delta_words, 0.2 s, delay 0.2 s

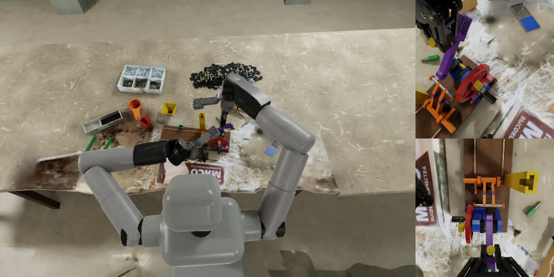R 56 968 607, -8 100 0, 12 1 99, 11. L -19 1052 491, 39 85 36, 57 8 -82, 0. Camera 1145, -1 88 48, 100 1 0

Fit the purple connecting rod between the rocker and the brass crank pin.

R down 36 tipright 4 close 11 L left 1 tipaway 0
